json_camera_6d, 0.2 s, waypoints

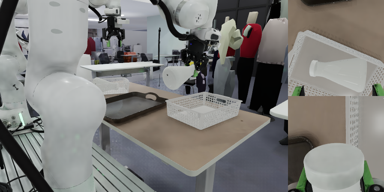R 222 -112 913, -3 80 60, 59 50 -63, 47. L -178 -298 1162, 0 97 26, -76 17 -63, 70. Camera 331, 0 -96 -27
{"right": {"position": [0.222, -0.112, 0.913], "rotation": [0.805, -0.341, 0.485, 0.592, 0.498, -0.633], "gripper": 0.047}, "left": {"position": [-0.178, -0.298, 1.162], "rotation": [0.655, 0.195, -0.730, -0.756, 0.174, -0.631], "gripper": 0.070}}

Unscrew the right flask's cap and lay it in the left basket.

{"right": {"position": [0.191, -0.124, 0.917], "rotation": [0.738, -0.474, 0.481, 0.675, 0.519, -0.524], "gripper": 0.008}, "left": {"position": [-0.161, -0.290, 1.141], "rotation": [0.687, 0.198, -0.699, -0.727, 0.183, -0.662], "gripper": 0.070}}
